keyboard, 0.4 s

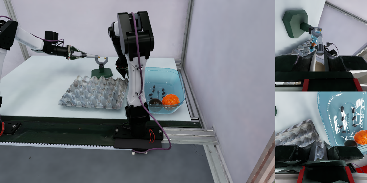R -54 456 848, 23 92 32, 88 -5 -47, 25. L -321 420 1038, 94 25 23, 17 -93 34, 24. Camera 565, 0 55 84, 100 0 0

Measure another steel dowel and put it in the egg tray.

R> d98 f16 w29 q4 L> x24
